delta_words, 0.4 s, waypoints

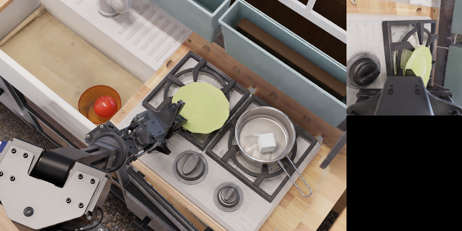R 6 812 345, 47 69 55, 46 -72 52, 6. Camera 848, 0 92 40, 100 0 0

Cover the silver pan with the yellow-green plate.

R left 1 up 16 near 4 tipaway 9 tipright 8 close 6
